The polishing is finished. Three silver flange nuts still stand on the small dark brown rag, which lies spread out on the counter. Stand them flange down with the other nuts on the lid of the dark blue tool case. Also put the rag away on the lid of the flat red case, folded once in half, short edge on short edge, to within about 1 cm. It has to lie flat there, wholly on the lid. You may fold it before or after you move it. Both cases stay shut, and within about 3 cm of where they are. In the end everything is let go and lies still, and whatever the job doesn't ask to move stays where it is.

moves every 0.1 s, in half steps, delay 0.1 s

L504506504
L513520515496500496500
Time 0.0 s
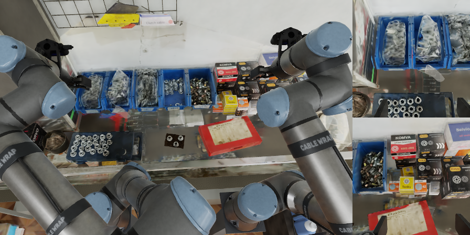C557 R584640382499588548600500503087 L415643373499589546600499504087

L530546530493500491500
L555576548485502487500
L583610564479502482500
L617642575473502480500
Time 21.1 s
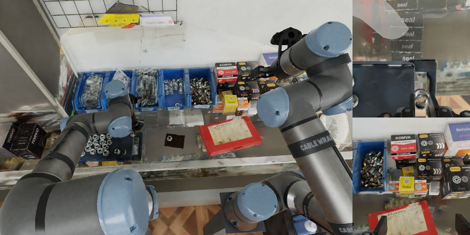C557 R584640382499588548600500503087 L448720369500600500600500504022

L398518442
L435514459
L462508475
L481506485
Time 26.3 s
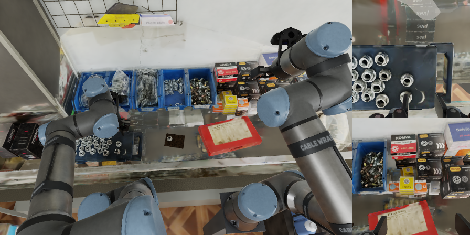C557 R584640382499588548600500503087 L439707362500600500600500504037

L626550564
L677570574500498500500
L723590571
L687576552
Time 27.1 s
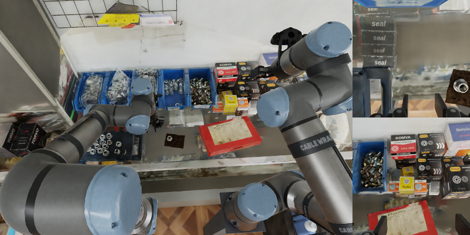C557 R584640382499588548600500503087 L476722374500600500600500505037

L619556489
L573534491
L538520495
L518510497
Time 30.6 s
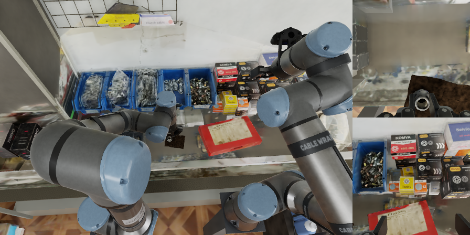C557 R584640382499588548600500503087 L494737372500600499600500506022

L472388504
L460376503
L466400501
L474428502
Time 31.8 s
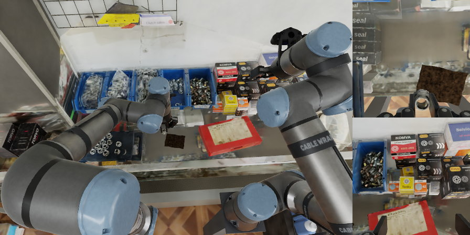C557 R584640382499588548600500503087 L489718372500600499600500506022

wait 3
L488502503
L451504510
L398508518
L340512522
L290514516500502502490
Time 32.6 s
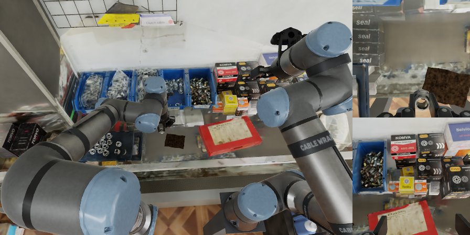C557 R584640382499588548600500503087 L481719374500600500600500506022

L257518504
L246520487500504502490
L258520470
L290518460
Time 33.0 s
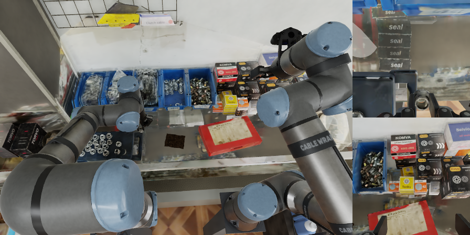C557 R584640382499588548600500503087 L456720375500600500600500505022

L340514462
L396510470
L439508479
L469504488
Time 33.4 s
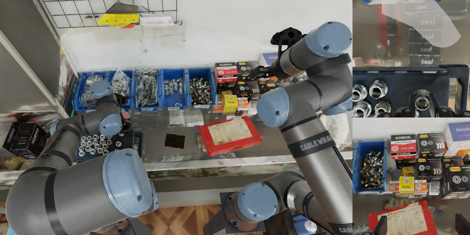C557 R584640382499588548600500503087 L435722372500600500600500504022

L486504493
L494502496
hold
hold
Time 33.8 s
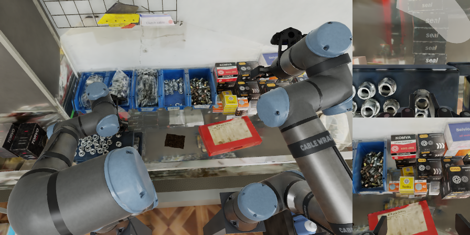C557 R584640382499588548600500503087 L433722371500600500600500504022

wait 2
L500508500
L500518502
L500526502
L500532502
L500530500
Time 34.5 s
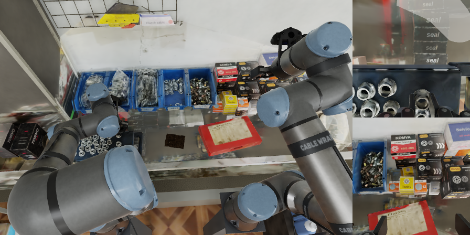C557 R584640382499588548600500503087 L433725370499600500600501504022

L500528500
L500522500
L500518500
L500512500500502498514
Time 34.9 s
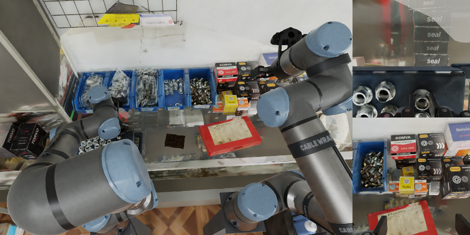C557 R584640382499588548600500503087 L433727370499600500600501504022

L502508500500502498511
L502504500500502498511
L502504500500500500511
L502502500500500500509
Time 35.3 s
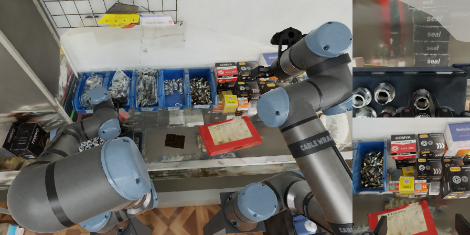C557 R584640382499588548600500503087 L432728370500600500600500503028

hold
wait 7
L498486500
L500472500
L490442497500500500511
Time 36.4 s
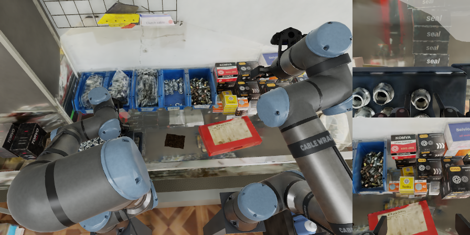C557 R584640382499588548600500503087 L433728370500600500600500503032

L482418495500500500511
L467398489500500500522
L453388482500500500522
L440382477502500500525
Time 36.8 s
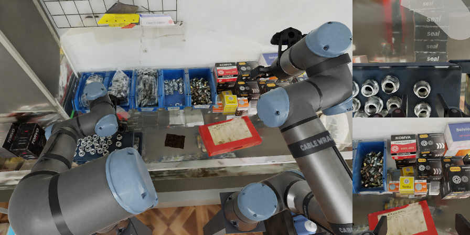C557 R584640382499588548600500503087 L430719369500600499600500503043

L430378471502500500522
L420378466502500500525
L413376461502500500522
L405376459500500500525
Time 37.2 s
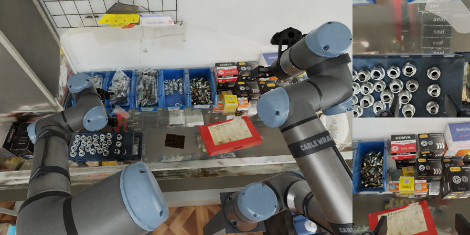C557 R584640382499588548600500503087 L423706366500600500600500503063

L397376456500500500522
L420406466500500500515
L444434476500500500511
L467462485
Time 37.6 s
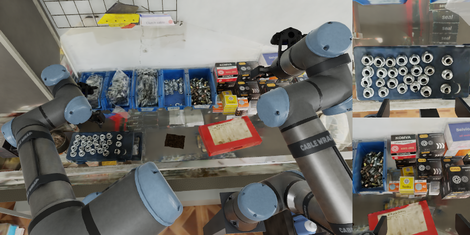C557 R584640382499588548600500503087 L412693362500600500600500503085

L483480493
L492490495
L496494498
L498496500
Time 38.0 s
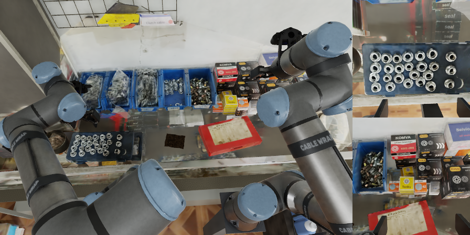C557 R584640382499588548600500503087 L409689360500600499600500503087

hold
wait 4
R487512507498500502500
R454542527492500505500
R400592549483502511500
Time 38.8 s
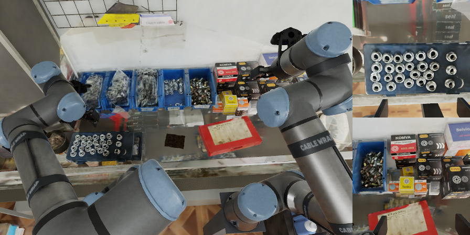C557 R583641382499588547600500503087 L409689360500600500600500503087

R339654566473504514500
R355638555477504512500
R312684548469506514500
R355642529477506510500
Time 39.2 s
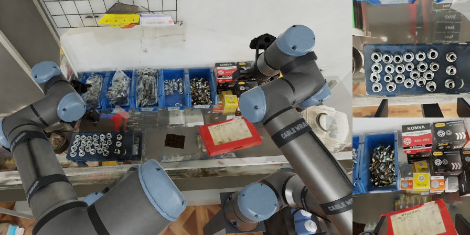C557 R567656390494592539600506501087 L409689360500600500600500503087

R314690514469508510500
R357650503475506506500
R319700478468510504500
R363658476474508502500
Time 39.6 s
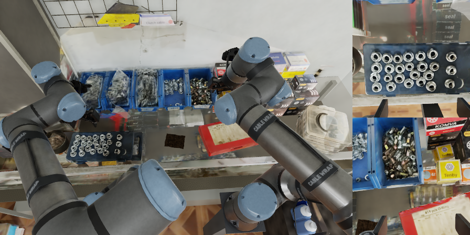C557 R549674392492595530600509498087 L409689360500600500600500503087

R333704447466512499500
R375656452474508498500
R360694421470512496500
R362712393469514492500
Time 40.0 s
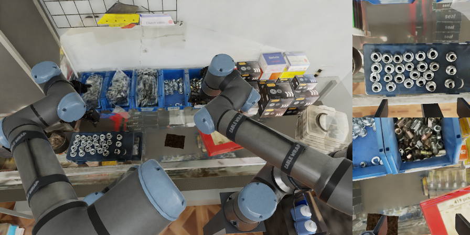C557 R531695388492598518599509492087 L409689360500600500600500503087

R391674408475512492500
R402676392475512490500
R424656396477510488500
R443628409481508489500
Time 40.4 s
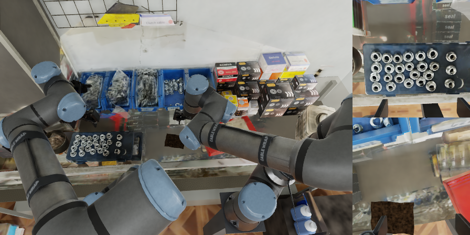C557 R516718377496600507599505486087 L409689360500600500600500503087

R463590433487506491500
R479556458492504495500
R490530477
R495514488
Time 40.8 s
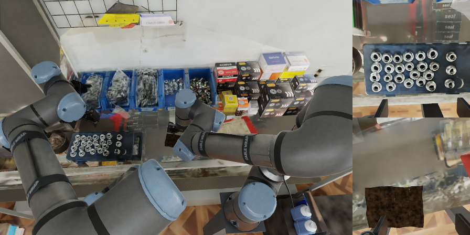C557 R511730368500600501599500484087 L409689360500600500600500503087

R498508494
R498504496
hold
hold
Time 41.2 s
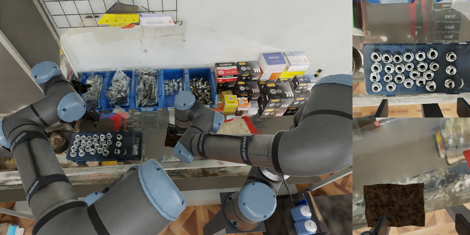C557 R511731367500600500599500483087 L409689360500600500600500503087

hold
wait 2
R502506502500500500460
R504514504500500500460
R506522504500500500460
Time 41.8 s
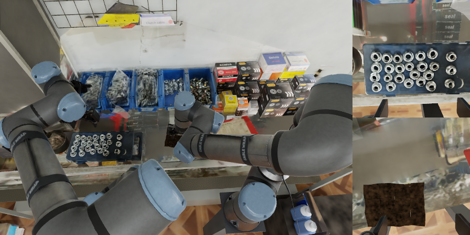C557 R510732367500600500599500483087 L409689360500600500600500503087

R508526505
R510530505500500500460
R508530505500500500463
R506530502500500500477
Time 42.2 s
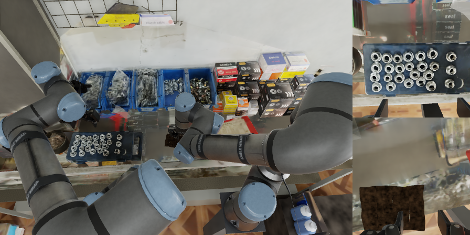C557 R511735367500600500599500483047 L409689360500600500600500503087

R504526502500500500479
R504522502500500500484
R502518502500500500494
R502512500500500500474
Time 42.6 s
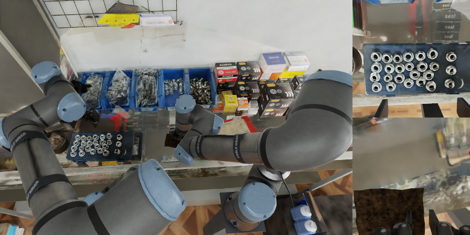C557 R511738367500600500599500483026 L409689360500600500600500503087

R502508500500500500474
R502504500500500500474
hold
R502502500500500500483
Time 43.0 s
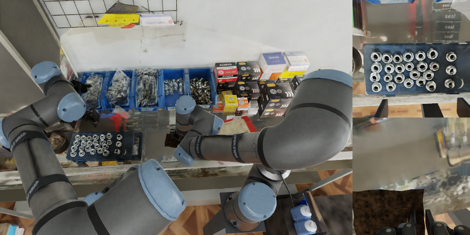C557 R512739367500600500599500483012 L409689360500600500600500503087

R502500500500500500491
R500500502500500500491
R500500502500500500491
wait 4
R496478500498500494491
R496458500499500488491
R486440501496500476491
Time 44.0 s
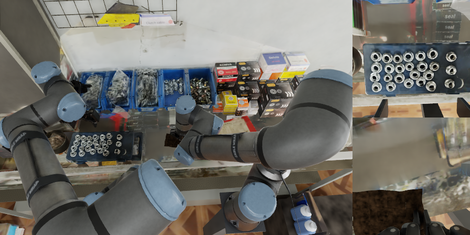C557 R512739368501600500599499483008 L409689360500600500600500503087

R476428504494500467491
R461430507493500457491
R449436508492500451491
R447454508492500451491
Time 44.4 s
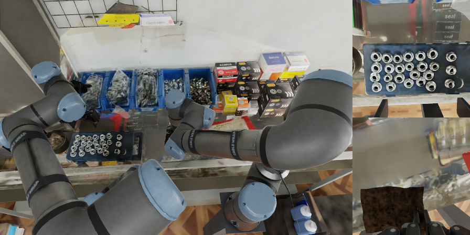C557 R509731368513599497598487483008 L409689360500600500600500503087

R447468506493500455491
R449478506495500460491
R458486505496500468491
R458494505496500470491
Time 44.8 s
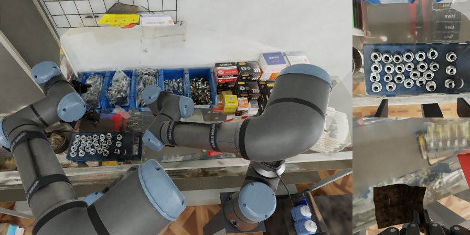C557 R503726369531595494594468484009 L409689360500600500600500503087

R460500505494500469491
R457506507494500467491
R465506505496500472491
R465512505496500476491
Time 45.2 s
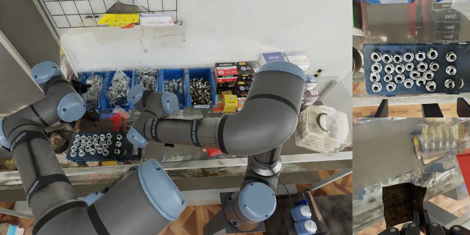C557 R498726370543590492589457485009 L409689360500600500600500503087

R465518505497500482491
R465522505497500486491
R472518504499500490491
R474518504498500494491
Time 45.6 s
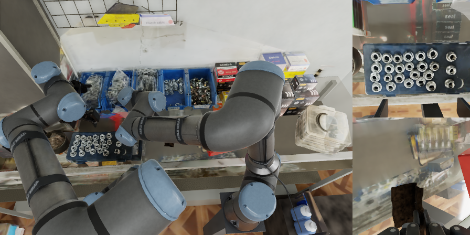C557 R493728371550586491585449485009 L409689360500600500600500503087

R474518502
R474520502
R480516502
R480516500
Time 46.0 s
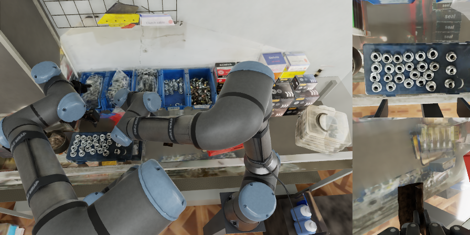C557 R490730372552585490584447485009 L409689360500600500600500503087

R482516503
R482516501
R482516501
R482516501
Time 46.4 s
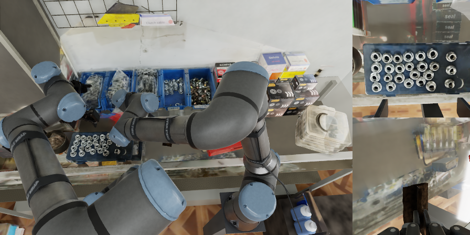C557 R488732372552585490584447485009 L409689360500600500600500503087

R484516501
R486514501
R488514501
R490512499
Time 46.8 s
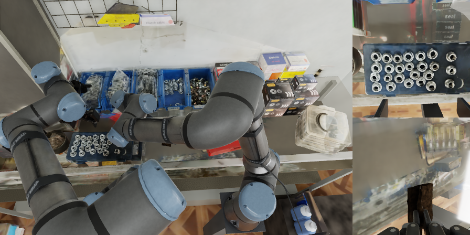C557 R486734372552585490584447485009 L409689360500600500600500503087

R492510499
R494508500502500500517
R496504498500500498517
R498504498500500498517
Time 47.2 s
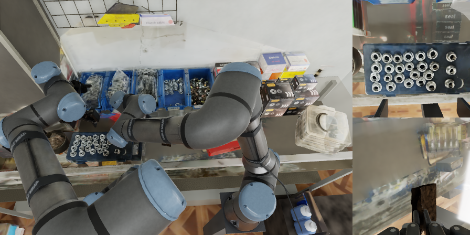C557 R485735372552585490584447485009 L409689360500600500600500503087

R498502498500498498517
R500500498500498500514
hold
hold
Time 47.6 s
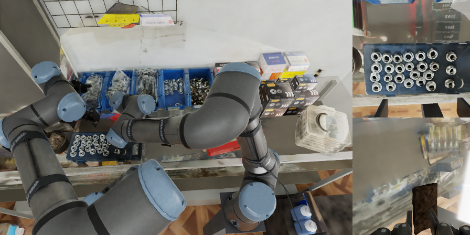C557 R485735372552585491583447486025 L409689360500600500600500503087

hold
hold
hold
hold
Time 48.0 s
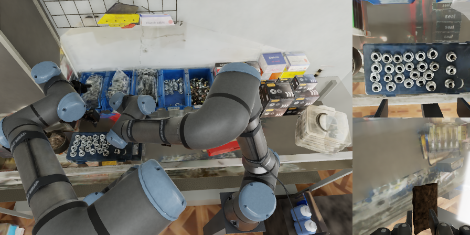C557 R485735372552585491584447486025 L409689360500600500600500503087

hold
R498498502503502514500
R498496502506502531500
R498496502509502545500
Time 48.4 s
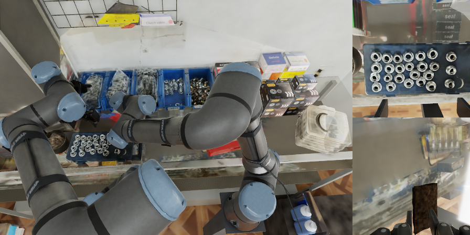C557 R485735372550586492585450486025 L409689360500600500600500503087

R500494502510500555500
R500494500510500555500
R502494500508500549500
R504496498507500545500
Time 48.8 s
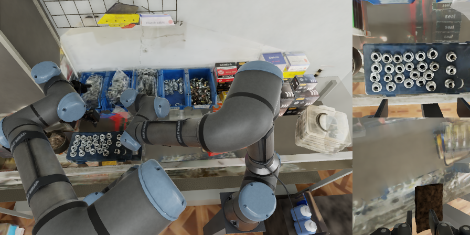C557 R485734372532595495593467484025 L409689360500600500600500503087

R504496498505500536500
R506498498506500533500
R506500500506500531500
R506500500506500531500
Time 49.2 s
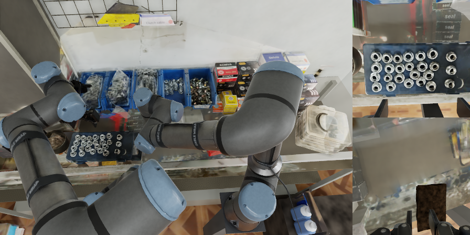C557 R485734372516599497597484484025 L409689360500600500600500503087

R506500500506502531500
R506500500504502526500
R504500500503502518500
R504500500501500510500
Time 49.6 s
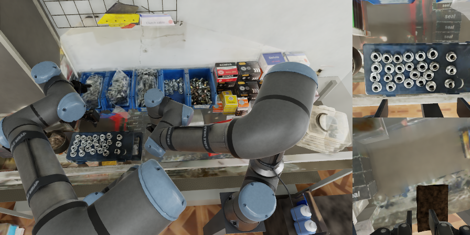C557 R486734372503600500599497483025 L409689360500600500600500503087

hold
hold
hold
hold
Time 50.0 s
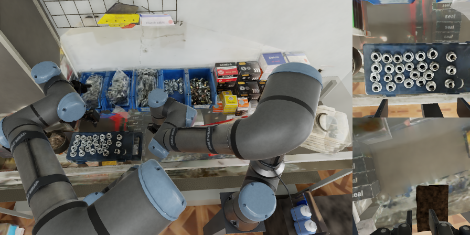C557 R486734372500600500599500483025 L409689360500600500600500503087

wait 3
R500510500
R502518502
R502524502500498500500
R504528502
R502526500
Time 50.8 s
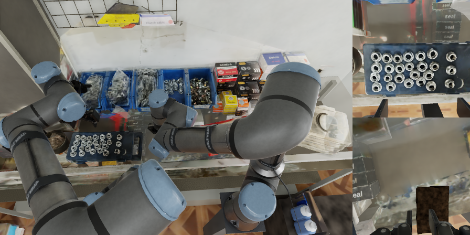C557 R486735372500600500599500483025 L409689360500600500600500503087

R502522500
R502516500500498500474
R500510500500498500474
R500506500500500500474
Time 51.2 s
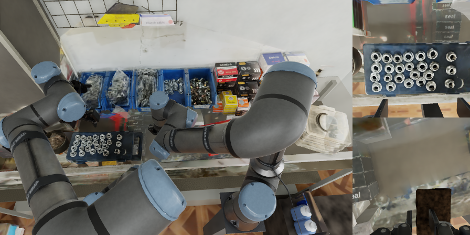C557 R486738372500600500599500484025 L409689360500600500600500503087

R500504500
R500504498500500500483
R500502498500500500491
R500502498500500500491
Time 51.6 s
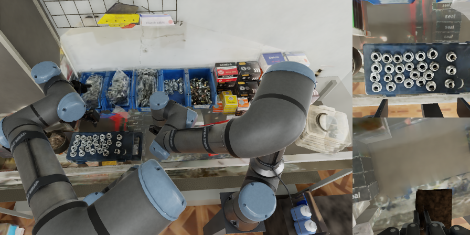C557 R486738373500600500599500484009 L409689360500600500600500503087

R500502498500500500491
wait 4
R500484500
R500470502
R500440502
R498412502
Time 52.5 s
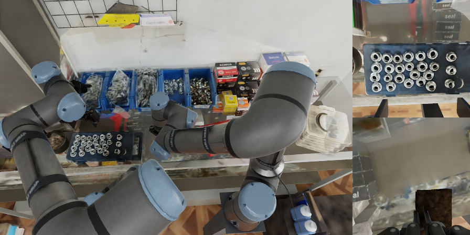C557 R487738372500600500599500484009 L409689360500600500600500503087

R498390502
R500378502
R500402502
R500430502
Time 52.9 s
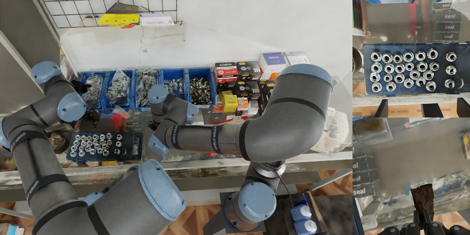C557 R487726372500600500599500484009 L409689360500600500600500503087

R500458502
R500476502
R500488502
R500496502
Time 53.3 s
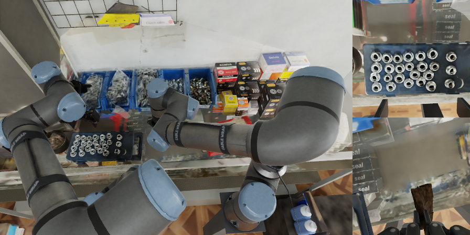C557 R487719372500600500599500484009 L409689360500600500600500503087

hold
R500506502
R500508502
R500508500
R500508500
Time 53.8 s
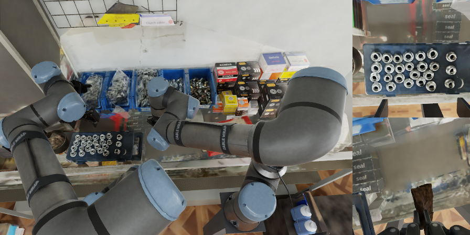C557 R487718373500600500599500484009 L409689360500600500600500503087

R500506498
R500504498
hold
hold
